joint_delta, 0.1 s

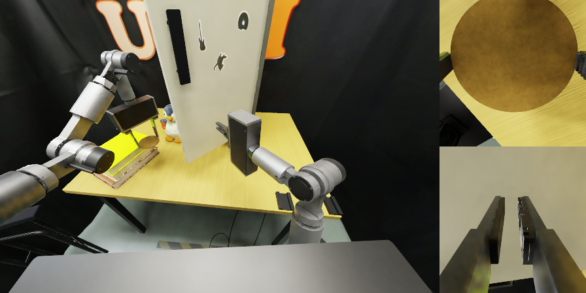R joints 128 -114 -108 -117 -3 80 85, 544 -12 302, 87 46 -16, -14 -7 -99, 10. L joints -165 -97 113 -49 -23 120 -78, 643 304 174, 0 0 -100, 80 -60 0, 88. Torso joints 487. Base. Head -2 42. Camera 142 -3 578, 74 -2 -67, -4 -100 -1

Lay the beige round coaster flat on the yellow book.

R500500500500500500500499 L500509493504506500530496 B500500500
